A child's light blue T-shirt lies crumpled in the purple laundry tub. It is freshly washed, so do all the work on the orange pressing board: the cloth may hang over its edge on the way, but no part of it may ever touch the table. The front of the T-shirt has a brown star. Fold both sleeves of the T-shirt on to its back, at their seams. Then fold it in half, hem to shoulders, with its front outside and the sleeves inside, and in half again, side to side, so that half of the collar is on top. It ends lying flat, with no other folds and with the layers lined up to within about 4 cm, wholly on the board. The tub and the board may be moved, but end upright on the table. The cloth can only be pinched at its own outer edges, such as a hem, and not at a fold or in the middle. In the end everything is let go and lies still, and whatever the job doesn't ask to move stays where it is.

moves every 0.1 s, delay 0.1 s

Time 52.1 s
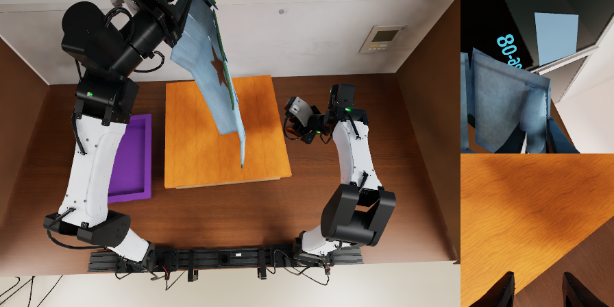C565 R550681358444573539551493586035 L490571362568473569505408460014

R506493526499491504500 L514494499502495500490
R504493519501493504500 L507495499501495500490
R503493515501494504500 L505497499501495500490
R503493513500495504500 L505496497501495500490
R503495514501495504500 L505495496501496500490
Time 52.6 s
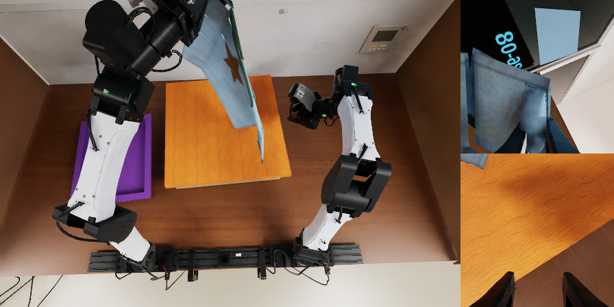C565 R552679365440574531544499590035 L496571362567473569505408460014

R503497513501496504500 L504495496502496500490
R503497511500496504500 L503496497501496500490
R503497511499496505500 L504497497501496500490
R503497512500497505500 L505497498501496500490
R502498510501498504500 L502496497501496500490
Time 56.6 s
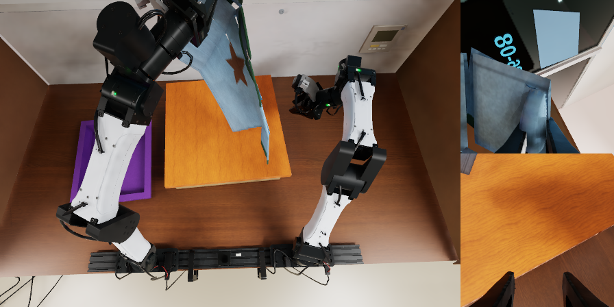C565 R554678371434571526539502592035 L499570361564473572507409459013

L501502502
L501502502
L501502502
L501502502
L501502502
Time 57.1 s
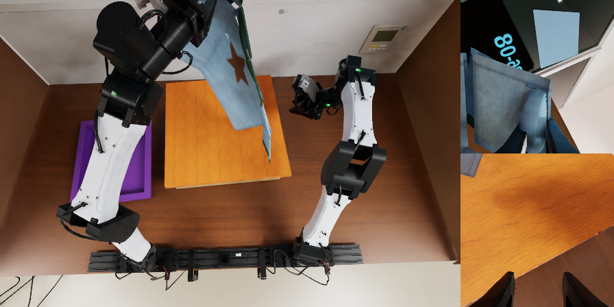C565 R554678371434571526539502592035 L499570361564473572507409459013

L501502502
L501502502
L501501501
L501501501
L501502501
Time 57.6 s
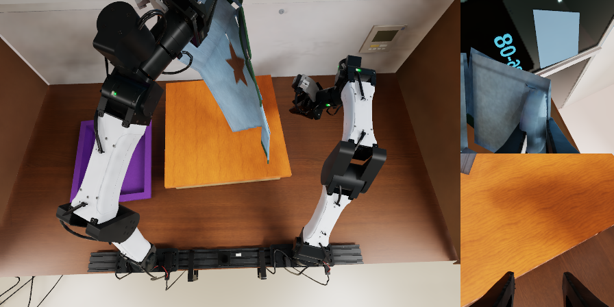C565 R554678371434571526539502592035 L499570361564473572507409459013

L500501501
hold
hold
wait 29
L498504496
L496508491499500500490
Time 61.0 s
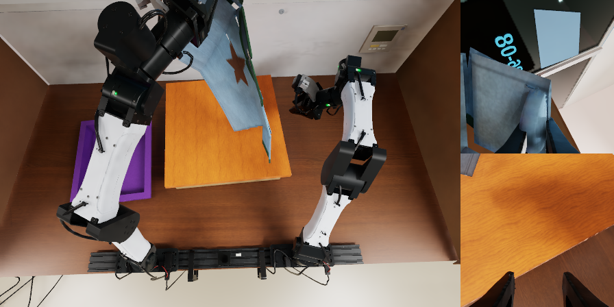C565 R554678371434571526539502592035 L499571362564473572507409459013

L492514482497499501490
L485508469498499500490
L480498457500498499490
L478493454501498498490
L478498458500497499490
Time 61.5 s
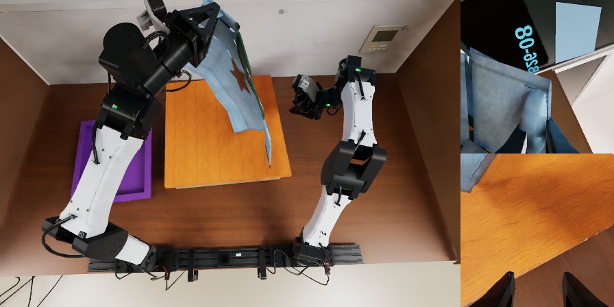C565 R554678371434571526539502592035 L497581357565481574510406467013

L480506464499498499490
L480516472497498500490
L479522478497498500490
L479525481498498500490
L477526482498498500490
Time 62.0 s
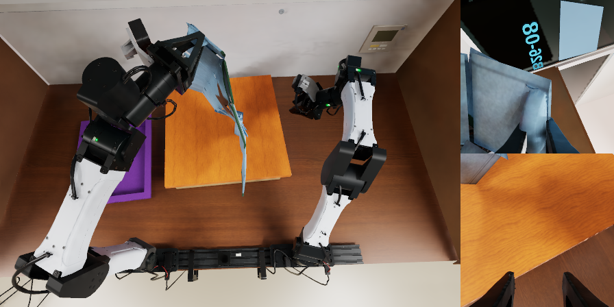C565 R554678371434571526539502592035 L489589345563485576512405472013

L478528481498499500490
L479528480498499500490
L481530480
L482531480499500500490
L482534481498500500490
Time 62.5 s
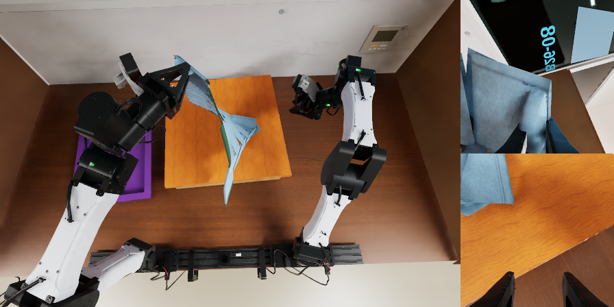C565 R554678371434571526539502592035 L481602341561489578513404477013

L483535482
L488524486
L490526487499501500490
L489530486499501501490
L489529486
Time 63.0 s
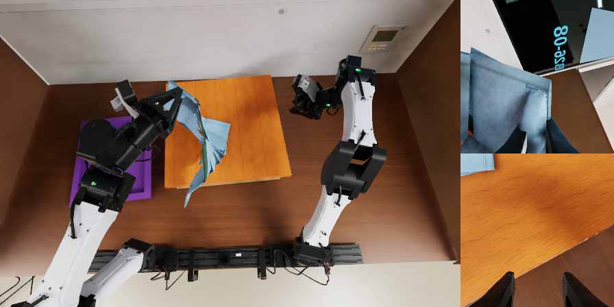C565 R554678371434571526539502592035 L475617336560493580514403480013

L490527487499501500490
L491525488
L492525489499501500490
L493521490
L495514491
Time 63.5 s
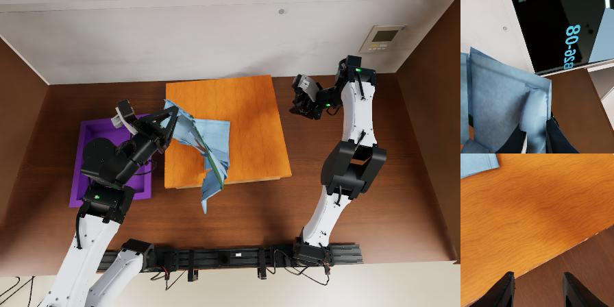C565 R554678371434571526539502592035 L471628333560495580515403483013

L496511492
L497510493500501500490
L496510493
L496509494
L496510494
